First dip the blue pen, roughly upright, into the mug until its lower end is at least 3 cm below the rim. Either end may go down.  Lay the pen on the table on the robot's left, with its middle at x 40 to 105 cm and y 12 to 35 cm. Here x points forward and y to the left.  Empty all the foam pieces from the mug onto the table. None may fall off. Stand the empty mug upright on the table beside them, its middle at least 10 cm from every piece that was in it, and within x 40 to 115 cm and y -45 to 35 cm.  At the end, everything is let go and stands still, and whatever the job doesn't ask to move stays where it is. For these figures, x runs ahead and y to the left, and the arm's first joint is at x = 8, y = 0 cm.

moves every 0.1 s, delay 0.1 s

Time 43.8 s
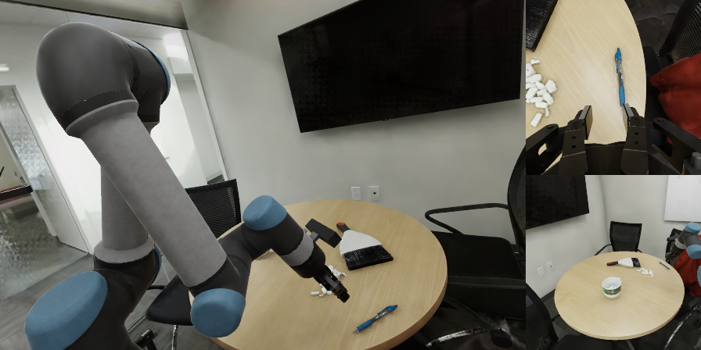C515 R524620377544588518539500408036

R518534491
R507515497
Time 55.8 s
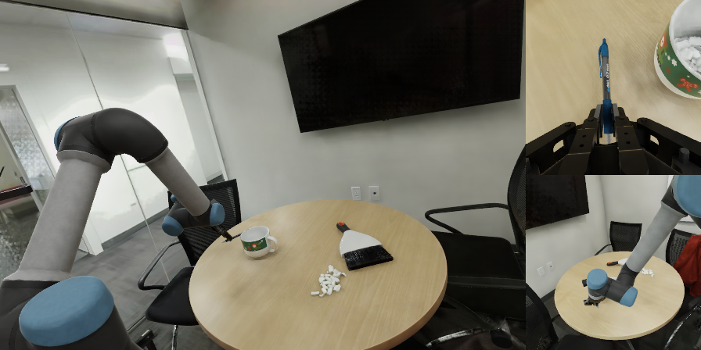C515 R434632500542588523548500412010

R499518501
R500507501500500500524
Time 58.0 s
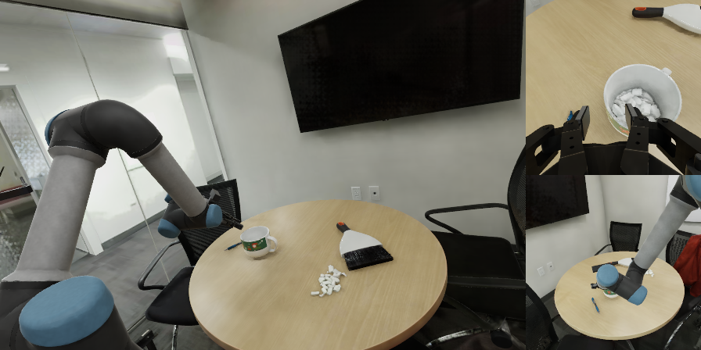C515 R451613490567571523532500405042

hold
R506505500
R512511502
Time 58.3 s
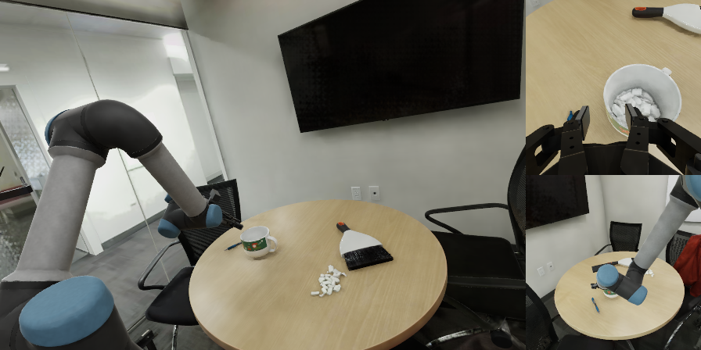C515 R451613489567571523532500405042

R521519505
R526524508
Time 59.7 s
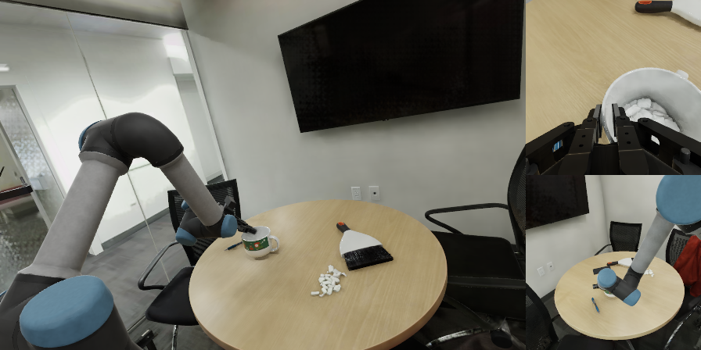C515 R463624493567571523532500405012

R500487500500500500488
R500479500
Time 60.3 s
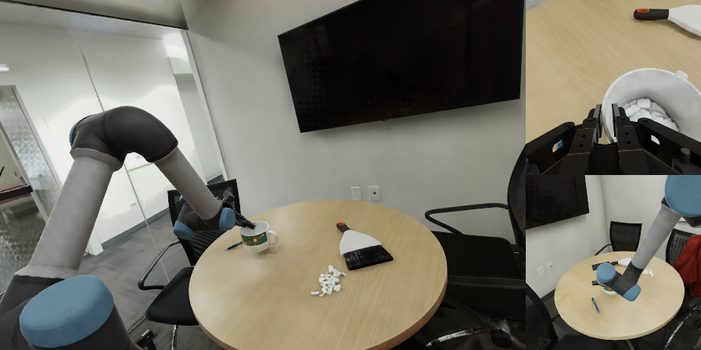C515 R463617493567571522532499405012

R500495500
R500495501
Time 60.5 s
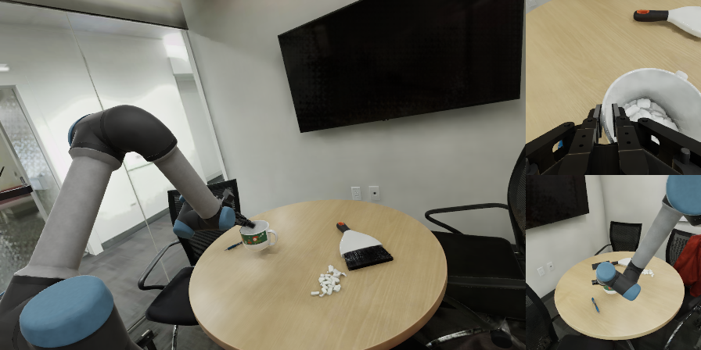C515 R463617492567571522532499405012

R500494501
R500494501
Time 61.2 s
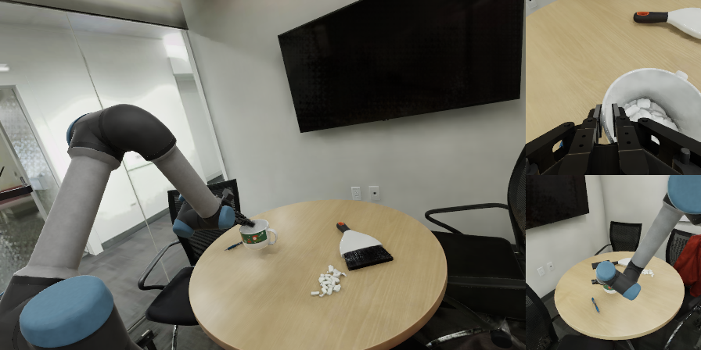C515 R462616493566571523532500405012

R499492477498501521490
R498491468497501529490
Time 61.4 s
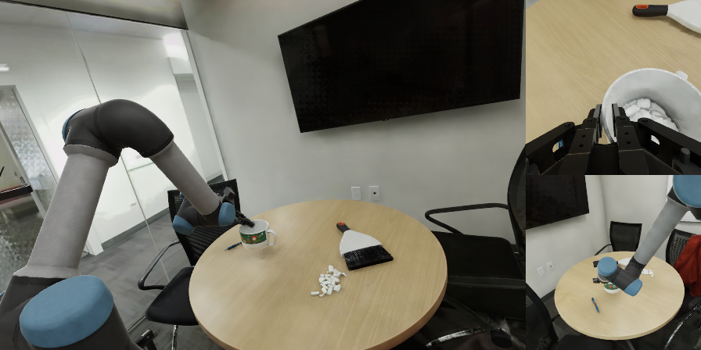C515 R462615489558578521532502405011

R498490462496501537490
R497492462495500538490
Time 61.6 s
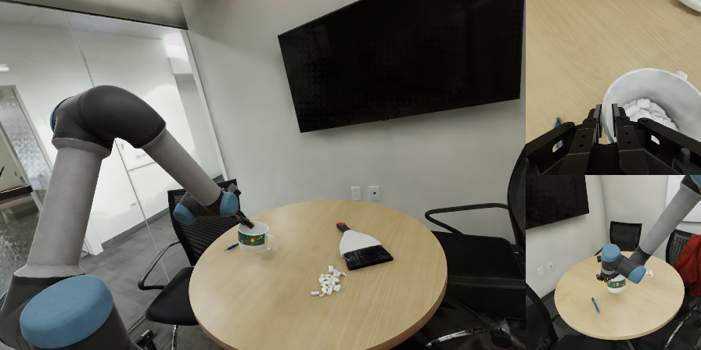C515 R462613484544588519531506405011

R498494464495500539490
R498495466495500538490
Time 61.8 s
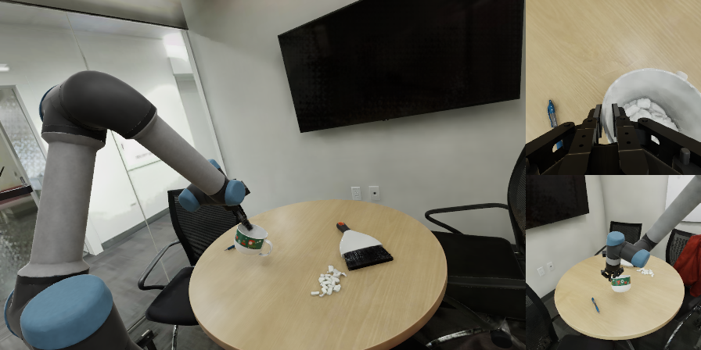C515 R461612477521597516529509405012

R499498470495500538490
R499498472495500538490
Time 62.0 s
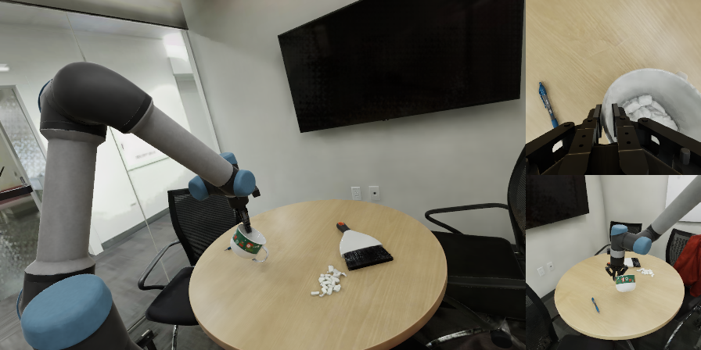C515 R461611469491599511525513404012

R500502476495500538490
R499505478495500539490
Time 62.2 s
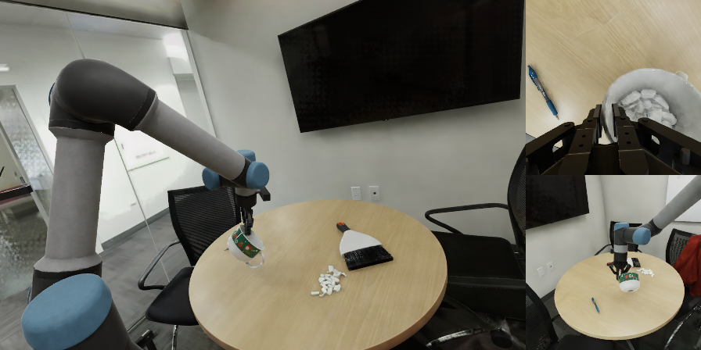C515 R461611466473596509523515404012

R500509484495500539490
R501510487495501539490
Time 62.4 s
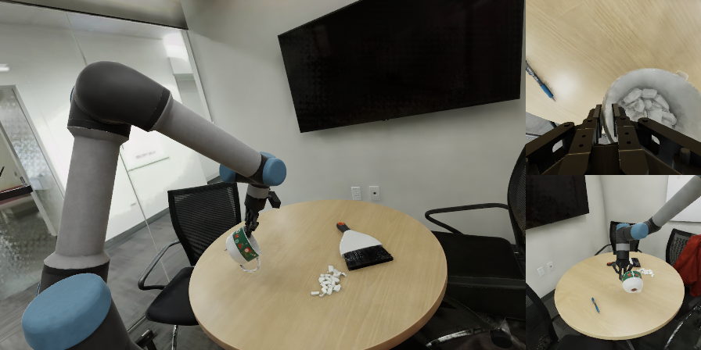C515 R460611462450586505519517403012

R505511493494501539490
R508510496494501539490
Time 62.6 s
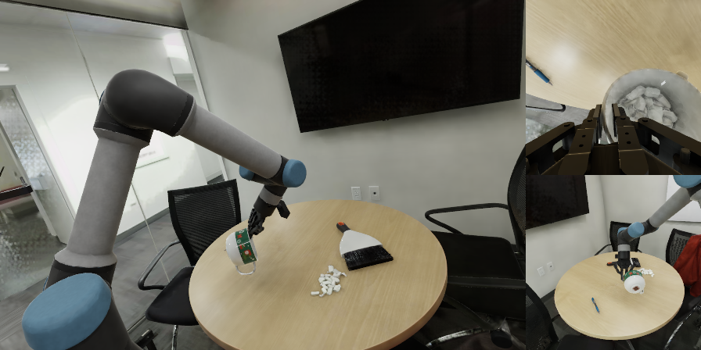C515 R461613459426567502513517402012

R509507500494500539490
R508506501495500539490
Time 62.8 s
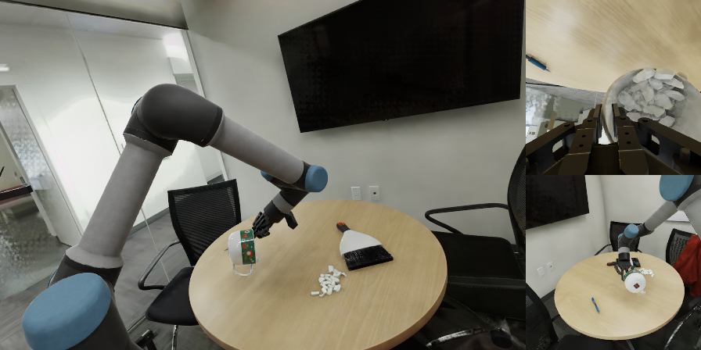C515 R462614459415553500510517402012

R506498501494500539490
R506490501494501539490
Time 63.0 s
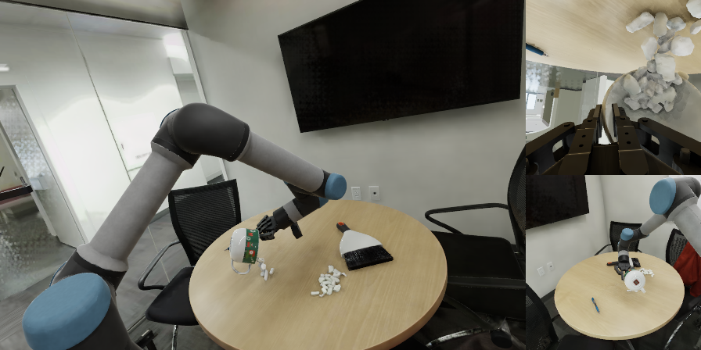C515 R464614459405530498507515401012

R505486500495501532490
R505487500496501526490
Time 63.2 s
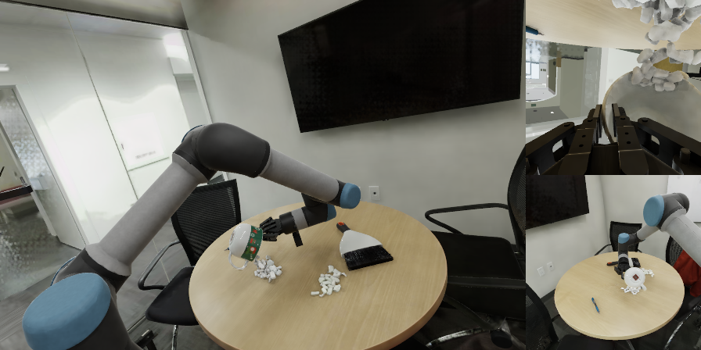C515 R465610460400502498503512401012

R502494500498500513490
R501500500499500506490
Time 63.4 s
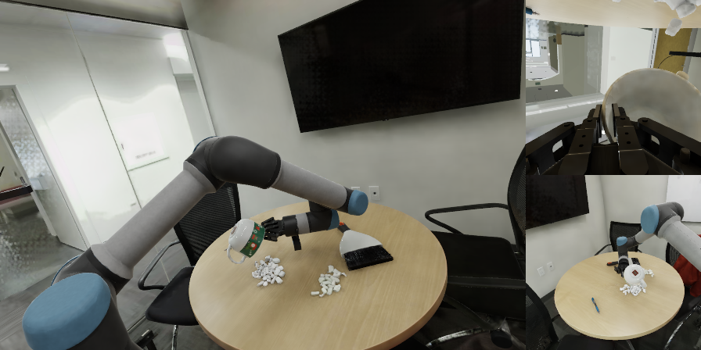C515 R466608460400491498501511401012

R499504500
R499502499
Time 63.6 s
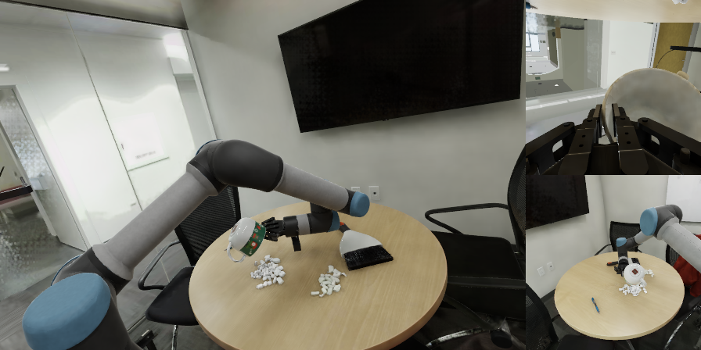C515 R466608460400491497502511401012

R499502500
R499502500
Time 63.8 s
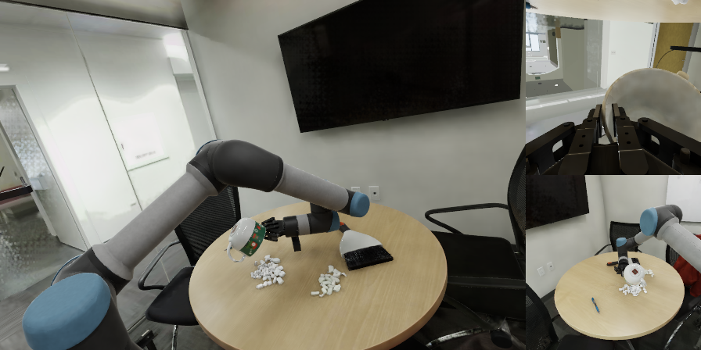C515 R466608460400491497502511401012

hold
hold
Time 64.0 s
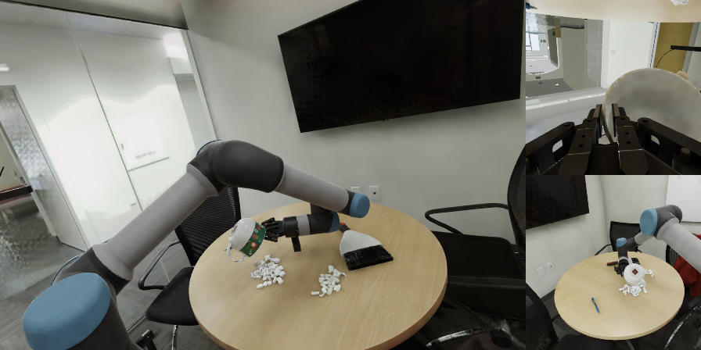C515 R466608460400491498501511401012

hold
R502501502500500496490
R504501504501500491490
R510501510503500480490
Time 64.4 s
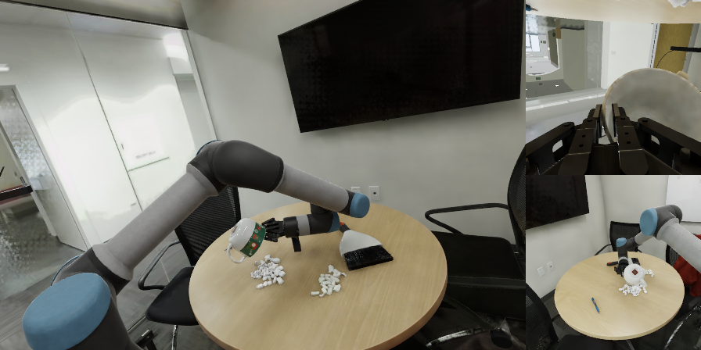C515 R466609460400493498502511401012

R514500515505500472490
R519499521505500466490
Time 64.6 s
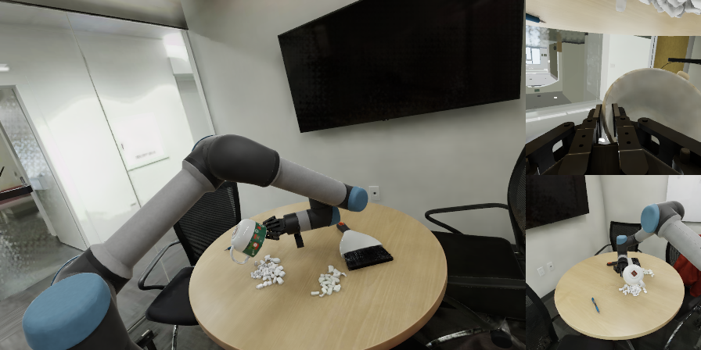C515 R468610462400506498503513401012

R520498523505500465490
R521495526505500464490
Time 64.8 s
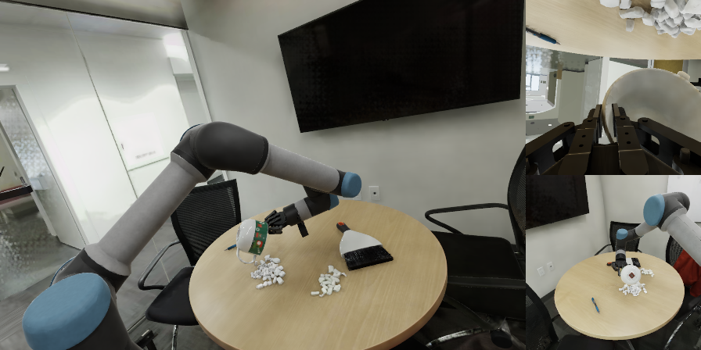C515 R472610466404528498506515401012

R521492527506500464490
R521489529506501463490
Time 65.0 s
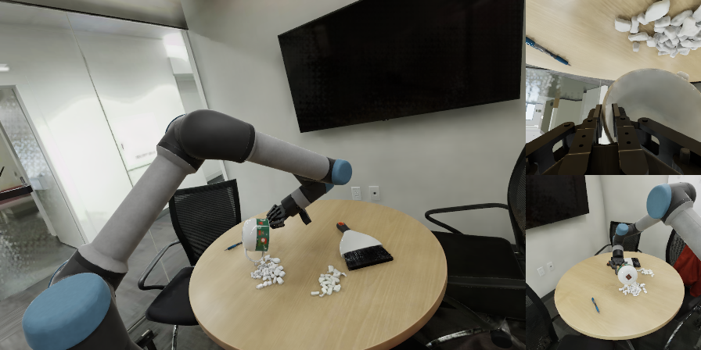C515 R476610470413549500510517402012

R521488530506501463490
R520489531505501463490
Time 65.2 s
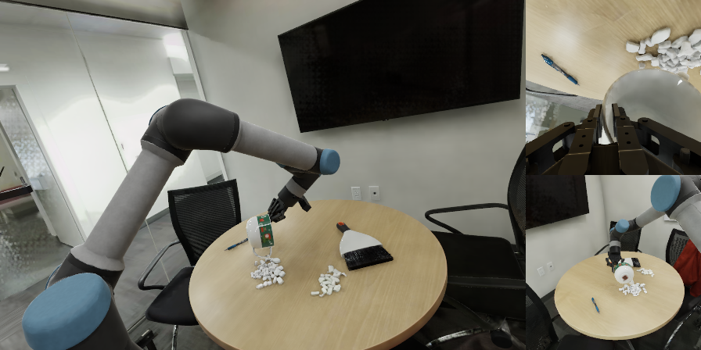C515 R479609476426568502513518403012

R520490531505500464490
R519492531505500464490
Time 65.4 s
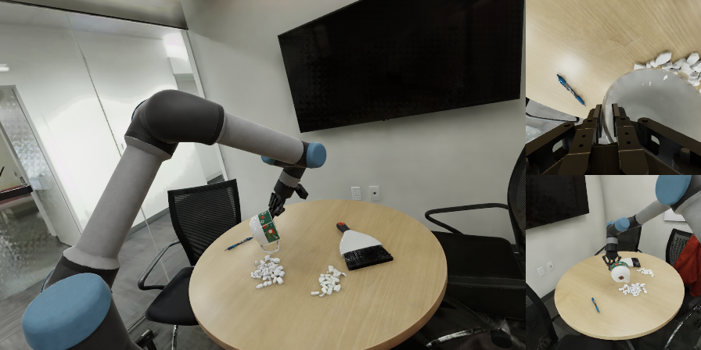C515 R483608481444583505517517403012

R518493532506500464490
R516496532506500463490
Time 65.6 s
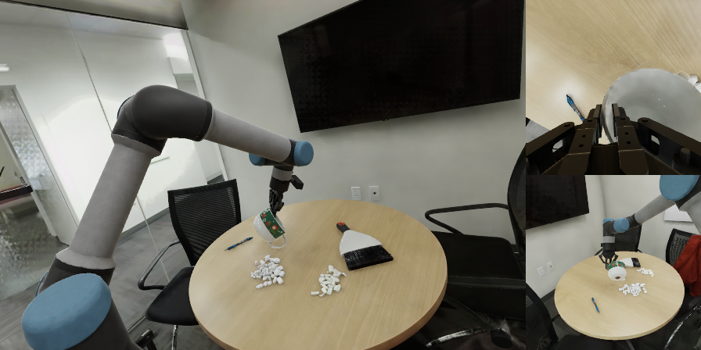C515 R486608487464593508521516404012

R515498531506500463490
R514501529506500463490
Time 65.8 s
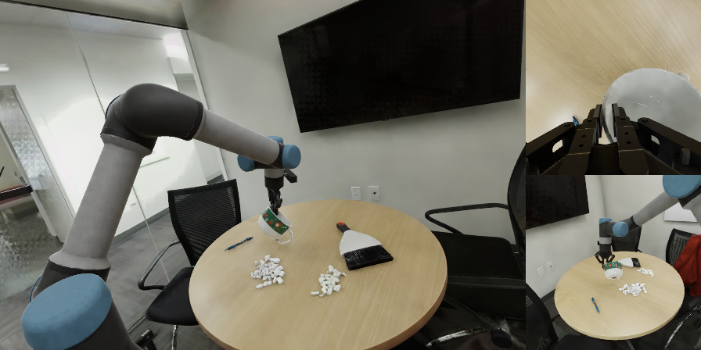C515 R489608493486598511525514404012

R513503527506500464490
R510508525506500464490
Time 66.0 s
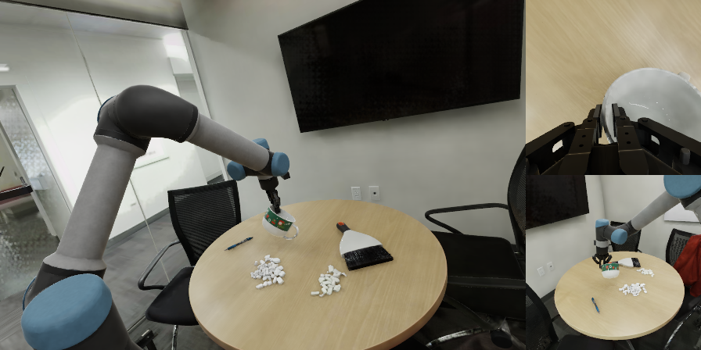C515 R492609498510598515528512405012

R508512523506501464490
R505517520506501465490
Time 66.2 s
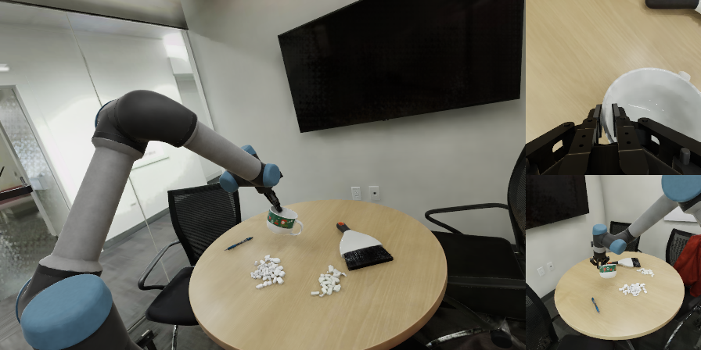C515 R494611502532593519530509405012

R503519517505501467490
R501522512503500476490
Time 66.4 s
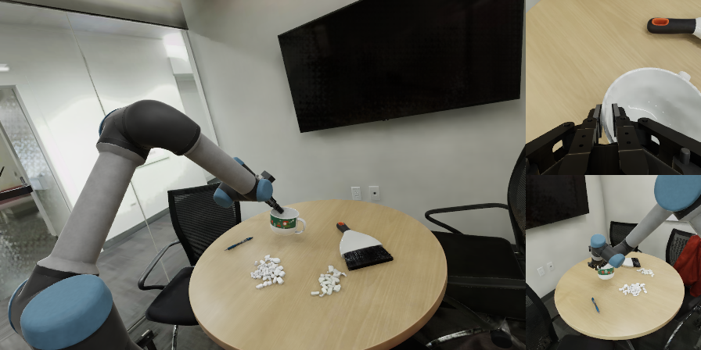C515 R495615507556580523531505405012

R500523507502500484490
R501518504501500493490
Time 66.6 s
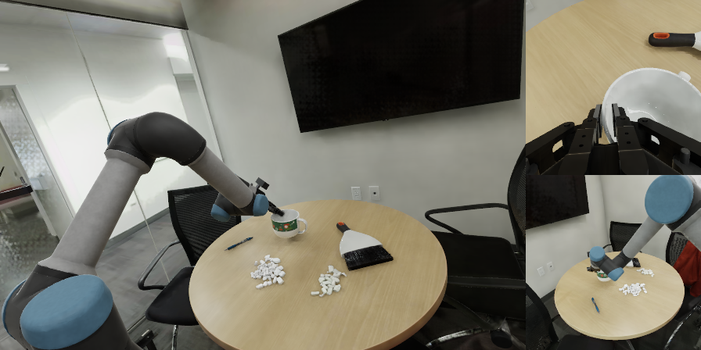C515 R495618508563574523532503405012

R501513502501500497490
R501504502
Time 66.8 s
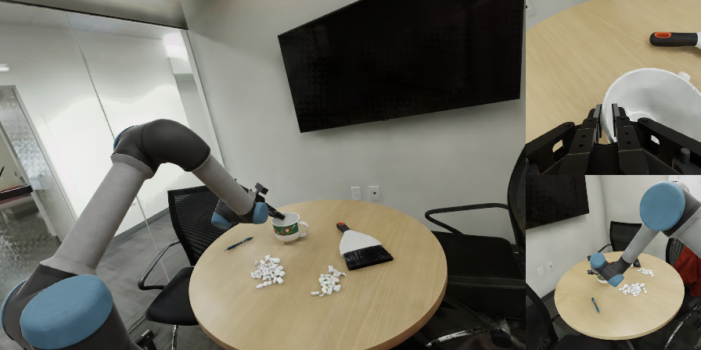C515 R495623508566572523532502405011

R500501501
R501498501501500499530
